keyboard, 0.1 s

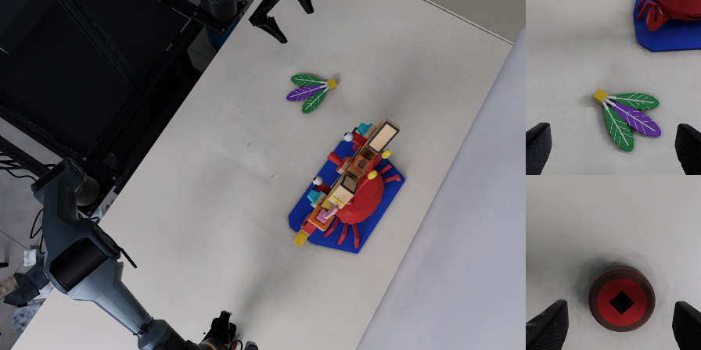R -88 915 -197, 16 99 -4, -30 1 -95, 71. L 73 763 519, 60 64 -48, -64 3 -77, 91. Camera 964, 0 98 21, 100 0 0

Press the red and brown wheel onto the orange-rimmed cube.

R> f4 s1
